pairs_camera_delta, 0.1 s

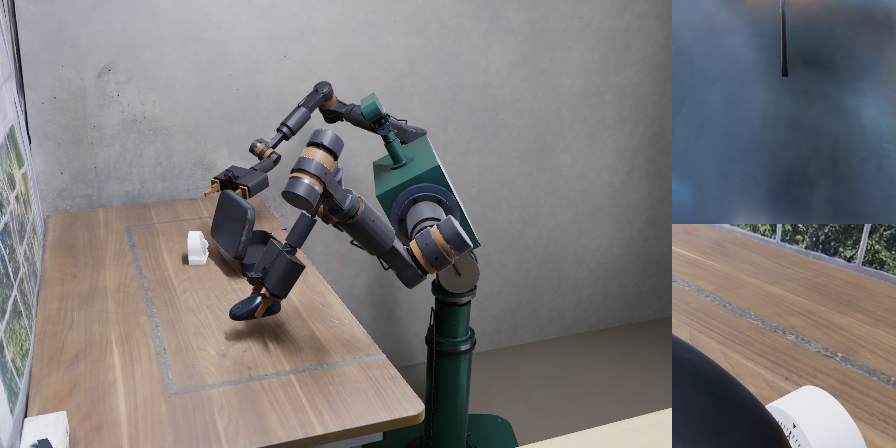R -342 -81 2054, -52 44 -73, -85 -23 47, 72. L -186 190 1630, -52 85 7, -40 -31 86, 59. Base. Camera 807, 0 -94 -34

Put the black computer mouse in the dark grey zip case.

R: position x=+0 y=+0 z=+0 rotation rx=+0.1 ry=-0.1 rz=+0.0 grip=-1 | L: position x=+4 y=-32 z=+27 rotation rx=+0.5 ry=+7.2 rz=+3.1 grip=-11 | base forward=+0 left=+0 turn_left=+0.1
